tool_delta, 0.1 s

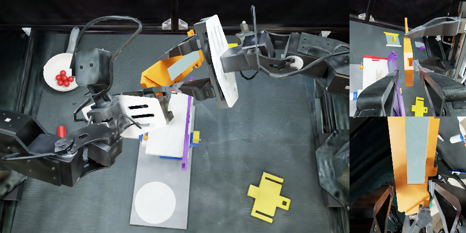R -15 532 283, -83 53 15, 29 66 -69, 48. L -35 525 238, 46 53 71, 83 -54 -13, 29. Camera 868, -1 94 35, 100 1 0

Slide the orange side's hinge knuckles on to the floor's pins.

R500500500500500500455 L498500501500500500499
